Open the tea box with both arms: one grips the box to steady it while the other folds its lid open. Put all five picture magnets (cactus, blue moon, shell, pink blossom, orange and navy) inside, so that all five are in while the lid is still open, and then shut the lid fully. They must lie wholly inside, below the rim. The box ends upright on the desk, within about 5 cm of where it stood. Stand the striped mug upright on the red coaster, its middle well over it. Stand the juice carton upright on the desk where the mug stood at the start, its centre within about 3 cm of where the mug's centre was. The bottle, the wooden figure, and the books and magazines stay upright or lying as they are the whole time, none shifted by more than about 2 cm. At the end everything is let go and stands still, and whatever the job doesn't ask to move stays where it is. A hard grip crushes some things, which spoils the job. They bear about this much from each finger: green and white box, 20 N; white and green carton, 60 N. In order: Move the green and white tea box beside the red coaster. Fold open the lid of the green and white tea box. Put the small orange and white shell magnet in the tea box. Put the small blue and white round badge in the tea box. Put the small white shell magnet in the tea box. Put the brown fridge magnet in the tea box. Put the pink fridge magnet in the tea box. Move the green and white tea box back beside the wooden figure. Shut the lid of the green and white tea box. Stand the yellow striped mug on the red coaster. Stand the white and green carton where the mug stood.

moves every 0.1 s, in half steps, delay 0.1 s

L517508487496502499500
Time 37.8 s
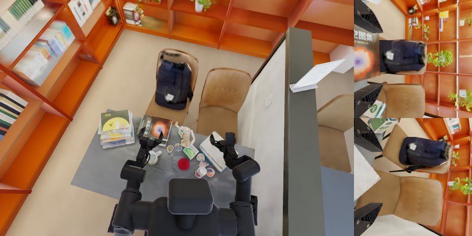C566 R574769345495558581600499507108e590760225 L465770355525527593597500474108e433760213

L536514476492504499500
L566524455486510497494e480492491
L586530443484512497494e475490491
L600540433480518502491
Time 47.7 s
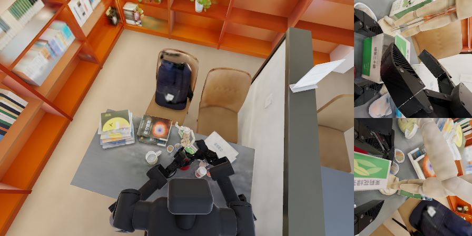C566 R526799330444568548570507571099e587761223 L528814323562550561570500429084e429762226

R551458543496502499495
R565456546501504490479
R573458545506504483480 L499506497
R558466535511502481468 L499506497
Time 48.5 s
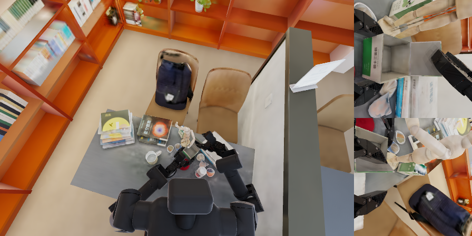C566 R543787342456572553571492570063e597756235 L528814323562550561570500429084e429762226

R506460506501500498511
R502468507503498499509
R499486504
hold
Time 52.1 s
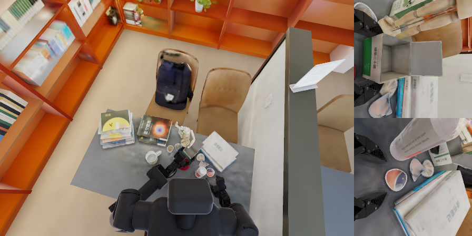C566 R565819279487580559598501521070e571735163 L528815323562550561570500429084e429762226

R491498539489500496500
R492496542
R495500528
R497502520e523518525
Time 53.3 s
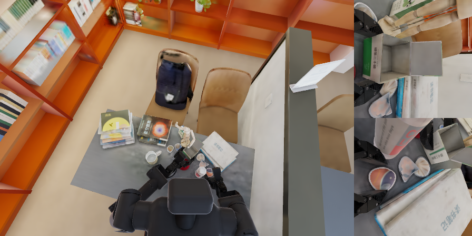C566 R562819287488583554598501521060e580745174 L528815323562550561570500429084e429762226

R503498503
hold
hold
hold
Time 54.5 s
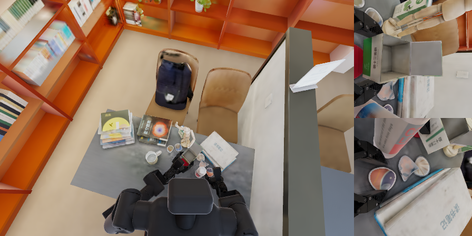C566 R563819287488583554598501521060e580745175 L524806310562550561570501429084e422757217

L452482382498498499500
L444502417497494501500
L444514449498492499500
L429526479500490500500
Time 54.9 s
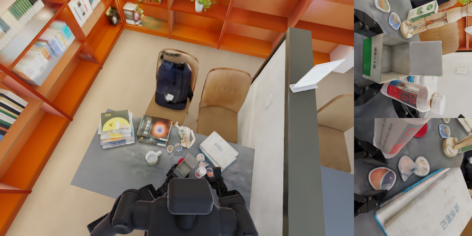C566 R563819287488583554598501521060e580745175 L515804291560550563572500431084e410745204

L419538484497490501500
L427534483499492504500
L447524477
L472530484
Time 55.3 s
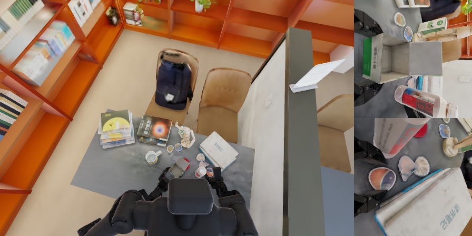C566 R563819287488583554598501521060e580745175 L502809287557550566576500435084e404738201

L485540495
L496526501500500500517
L499506502501500498517
L501498503503500499514
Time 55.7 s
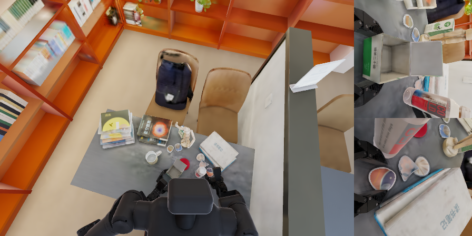C566 R563819287488583554598501521060e580745175 L499814286556550566576500435094e404737200

L499500502500500500506
hold
L501498504
L501498504
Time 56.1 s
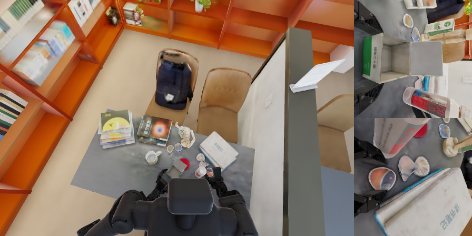C566 R563819287488583554598501521060e580745174 L499815285556550566576499435100e404737200

hold
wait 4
R505486480 L491480490
R509472461 L484458480
R512462460501504503490 L477444469499502502500
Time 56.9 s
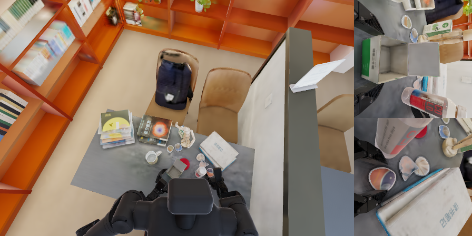C566 R564816284488583555598501521060e580742172 L497810285556550566576500435100e400733201

R513460469502510507490 L472440465497504501500
R516446497507522517490e469476472 L473444469493510502495
R519436519511534523490e448494484 L475450474489516502495
R528426546517544525490 L482460504490516505495
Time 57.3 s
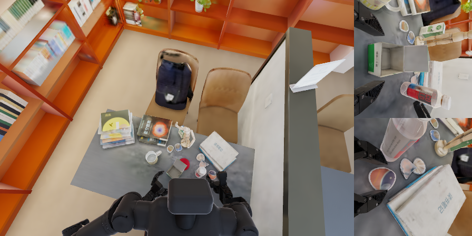C566 R565807282486580559599509511060e576738166 L493801279559553561573498432098e392724203

R524422557519550530490 L488472530492512506492
R514420570523550531490 L490476577494510504492
R506422574522546529490 L493476612494512504492
R473440565512528527490e511536536 L493476642498510506492
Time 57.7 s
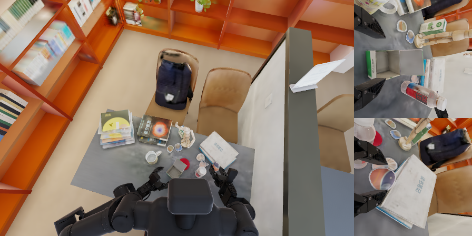C566 R568789296494567574591534477060e565743170 L490796290563561549566493425089e387722215

R445452559505510527490e511550555 L496478651500506506492
R409466553496486524490 L502488640500504506492
R386478547488470521490 L509494626500504506494
R379482544484456516490e548580659 L525512610497500509500
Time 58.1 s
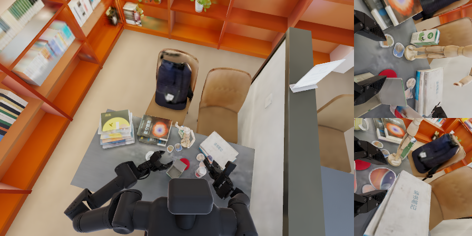C566 R553784303481568571585547478060e568751182 L490795312562564544563493422081e391734229

R374490539479448512490e591558670 L538524604496498511500
R369492522471438505490 L558538577495496513500
R368486509465436498490 L563550556496494518500
R394476493463442489490e608462707 L563560531495494515500
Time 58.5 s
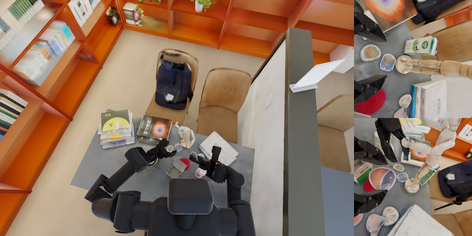C566 R527781307453577544585552500060e582760216 L497802330554572543565497424079e405747246

R421468477466450482490e619416705 L555564525495494513500
R458466458468462470490 L530564511497496508500
R477462445469470462490 L514554503
R479478446480488459490e541360650 L499536497
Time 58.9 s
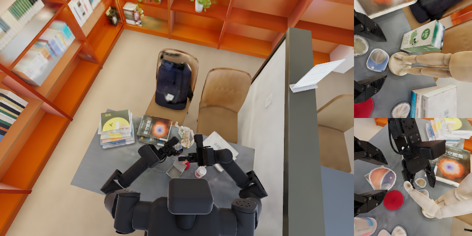C566 R512774299454589506589545514060e601746253 L506813335548576544568500427079e418754253

R478498454491504459490 L498518493
R469528455504520463490 L501504498
R462548463514532467490e441430590 L499504497
R460562463517534470490e410432594 L499504497
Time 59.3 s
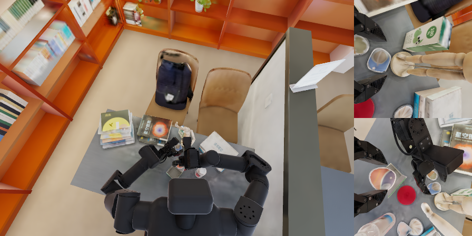C566 R506776292479598504598521501060e601726277 L506815334548576544568500427079e418755252

R465570473521534471490 L499504497
R472582477518528472490 L499504497
R478590479513522475490e359482540
R488576492507512486490
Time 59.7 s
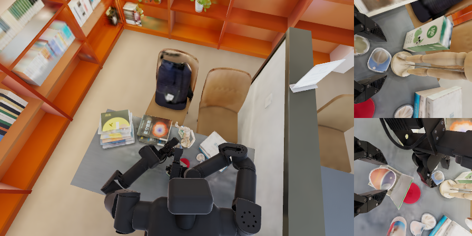C566 R499790287500598518597504478059e580717291 L506816334548576544568500427079e418755252

R497558497502500494490
R502532501e489498502
R501512498e490492505
hold
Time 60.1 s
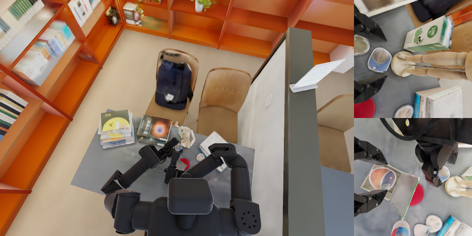C566 R499800286505598519597500475059e570717293 L506816334548576544568500427079e418755252

hold
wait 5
L504504501
L507510505
L511508506
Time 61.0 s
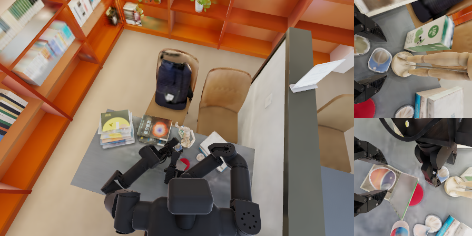C566 R499800286505598520597500475059e570716293 L506817334547577543568500427079e419755252

L511506506
L511506506
L509508505
L507506505
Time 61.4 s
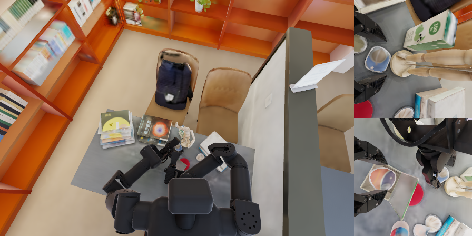C566 R498800286505598520597500475059e570716293 L508819335547577543568500427078e420755253

L503504503
L503504503
L501504503
L502508501
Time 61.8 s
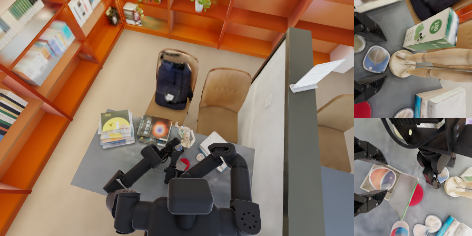C566 R498800286505598520597500475059e570716293 L508820336548576544568500427079e420756253

L501510498
L500500500
L500500500500500500500
L500498500
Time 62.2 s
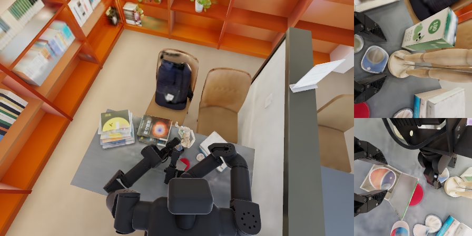C566 R498800286505598520597500475059e570716293 L509820336548576544568500426079e421756253

hold
hold
hold
R499500496 L499496497499500502474
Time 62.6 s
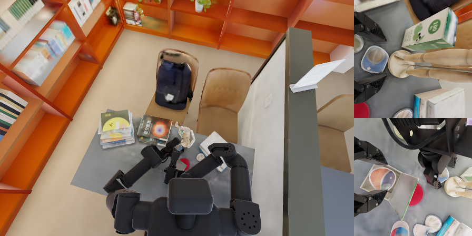C566 R498800286505598520597500475059e570716293 L509820336548576544568500427079e421756253

R501500492 L495492496497500501474
R503500492500500500514 L494494500497500501479
R502502494500500500510e492488506 L496500501499500502490
R501502498500500500508e492488506 L499500502500500500490
